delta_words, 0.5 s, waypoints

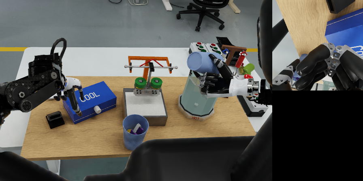R 265 477 634, -52 -38 76, -49 87 10, 66, tips -47 113 182, -47 196 194, -54 128 145, -73 134 134, -93 140 125. L -116 615 535, 52 85 -12, -8 19 98, 74, tips 33 92 189, 34 196 197, 41 122 149, 63 127 142, 84 130 134. Camera 742, 7 70 71, 99 -10 0

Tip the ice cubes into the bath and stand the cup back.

R left 28 down 29 near 40 tipaway 25 ccw 10 tipright 34 close 43t500500500 L right 0 tipaway 0 open 5t500500500i500499500m500500500
